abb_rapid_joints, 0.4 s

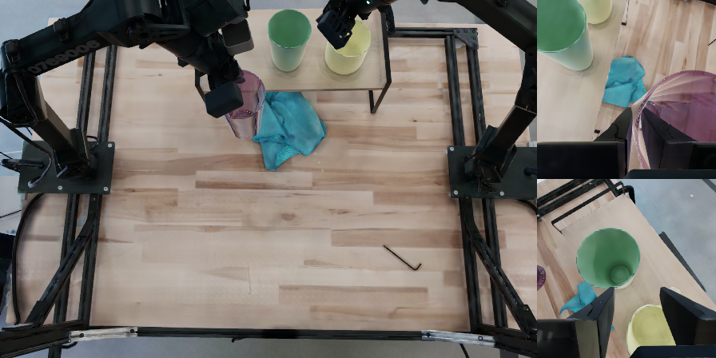R joints -32 102 114 -67 -5 2, 217 -78 314, 22 52 -82, 86 -51 -9, 38. L joints 16 97 113 -78 4 0, 89 80 317, 4 -47 -88, -97 -23 8, 6. Camera -263 23 1019, 23 0 -97, 1 -100 0
T_ROB_R: MoveAbsJ [-31.6,102.0,114.2,-67.5,-4.8,1.8], vmax, fine, tool0;
T_ROB_R: g_MoveTo 38.3;
T_ROB_L: MoveAbsJ [15.9,97.2,112.9,-77.7,4.1,-0.2], vmax, fine, tool0;
T_ROB_L: g_MoveTo 5.9;

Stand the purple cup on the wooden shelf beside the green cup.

T_ROB_R: g_MoveTo 40.0;
T_ROB_L: MoveAbsJ [17.3,98.6,116.3,-79.9,4.1,-0.2], vmax, fine, tool0;
T_ROB_L: g_MoveTo 0.0;
